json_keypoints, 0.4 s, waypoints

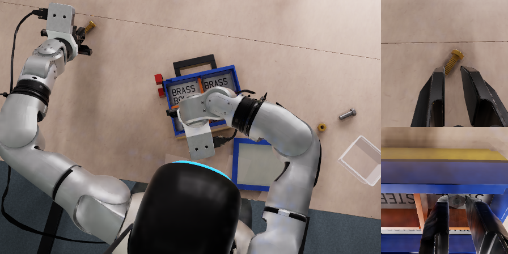R 231 59 56, 11 7 -99, -52 86 0, 17. L 346 368 60, 72 10 -68, 14 -99 0, 16. Camera 56 7 920, 17 6 -98, 30 -95 0
{"right": {"points": [217.9, 50.8, 175.1, 240.3, 43.2, 56.0, 221.4, 74.6, 56.1]}, "left": {"points": [259.3, 356.4, 142.2, 348.4, 350.7, 60.1, 343.5, 386.0, 60.0]}}

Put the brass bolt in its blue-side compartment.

{"right": {"points": [217.9, 50.6, 174.9, 235.9, 50.2, 55.9, 225.6, 67.3, 55.9]}, "left": {"points": [277.5, 365.1, 85.7, 371.8, 344.4, 8.6, 365.6, 403.7, 8.0]}}
